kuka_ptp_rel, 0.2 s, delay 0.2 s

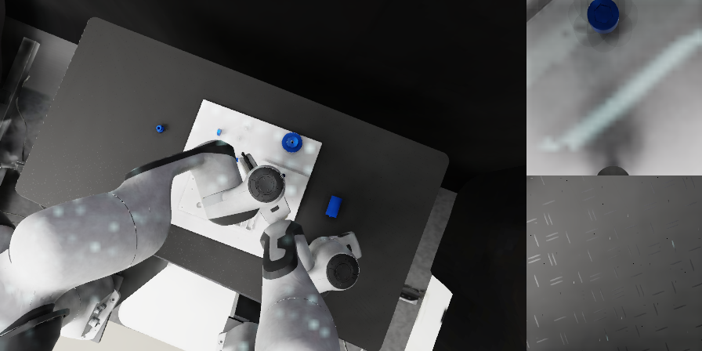R joints 13 20 -15 -157 47 173 -43, 347 -334 21, -1 1 -100, 63 -78 -1, 60. L joints -23 34 -17 -117 17 145 34, 444 -124 53, -5 3 -100, -64 -77 1, 15. Camera 448 -132 910, 4 2 -100, 35 -94 0

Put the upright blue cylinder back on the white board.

R: PTP_REL {A1 0.11, A2 0.11, A3 -0.32, A4 0.11, A5 -0.03, A6 -0.13, A7 -0.10}
R: GRIP(59.3)
L: PTP_REL {A1 -0.01, A2 0.16, A3 -0.02, A4 0.28, A5 0.03, A6 -0.12, A7 -0.02}
L: GRIP(0.0)
